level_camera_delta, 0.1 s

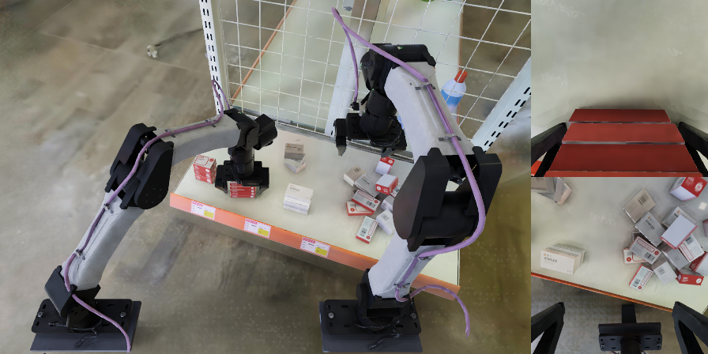R 217 565 496, -1 100 9, 100 2 -5, 89. L -60 775 537, -2 100 -2, 100 2 -1, 89. Camera 789, 0 80 60, 100 0 0

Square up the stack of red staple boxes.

R500500500500500500501 L499498499500500500473
